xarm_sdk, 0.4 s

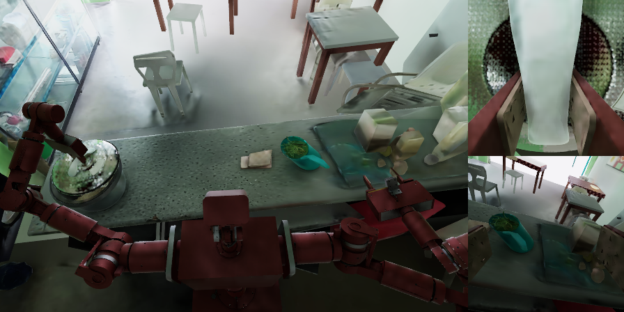R 177 -482 420, 94 1 -35, 12 -95 29, 74. L 412 619 263, -1 0 -100, -38 -92 0, 24. Camera -178 -21 1124, 55 -1 -84, -5 -100 -2
right.set_servo_cartesian([176.8, -482.4, 420.0, 140.4, -63.2, 43.4])
right.set_gripper_position(850)
left.set_servo_cartesian([412.5, 619.2, 263.1, 179.8, 0.6, -22.6])
left.set_gripper_position(277)

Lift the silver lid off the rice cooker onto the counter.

right.set_servo_cartesian([176.8, -482.4, 420.1, 140.3, -63.3, 43.5])
right.set_gripper_position(843)
left.set_servo_cartesian([470.3, 529.3, 265.2, 180.0, 0.1, -22.9])
left.set_gripper_position(0)
